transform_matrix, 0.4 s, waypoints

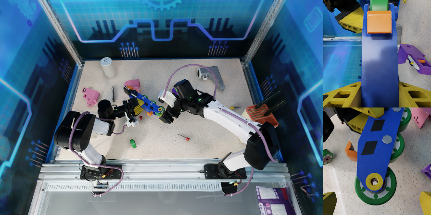R 259 -11 187, 23 65 -72, 93 -36 -3, 85. L 300 103 160, 36 -93 -3, -5 2 -100, 33. Camera -164 -8 951, 49 1 -87, 0 -100 -2
right matrix: 0.277 0.932 0.233 0.259 0.666 -0.361 0.653 -0.011 0.693 -0.025 -0.721 0.187; gripper: 0.085
left matrix: -0.932 -0.045 0.359 0.300 -0.360 0.016 -0.933 0.103 0.037 -0.999 -0.031 0.160; gripper: 0.033

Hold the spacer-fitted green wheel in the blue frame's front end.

right matrix: 0.272 0.936 0.225 0.253 0.665 -0.352 0.659 -0.019 0.696 -0.030 -0.718 0.203; gripper: 0.087
left matrix: -0.928 -0.047 0.369 0.300 -0.370 0.020 -0.929 0.103 0.036 -0.999 -0.036 0.160; gripper: 0.019
